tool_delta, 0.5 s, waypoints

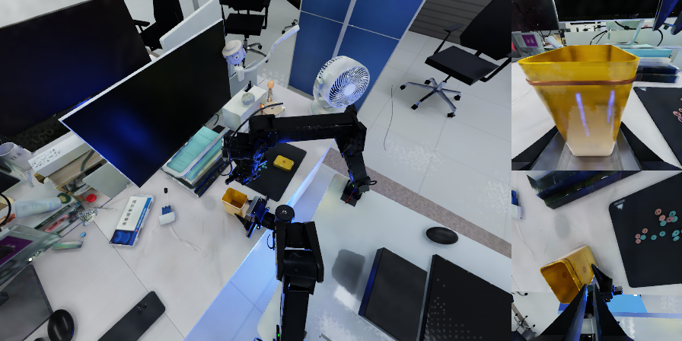R -42 592 313, -21 97 -7, 74 21 64, 10. L -58 696 256, -88 15 44, 45 0 89, 58. Camera 735, 0 85 52, 100 0 0

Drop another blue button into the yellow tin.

R483449512509507514514 L494501501498498502460
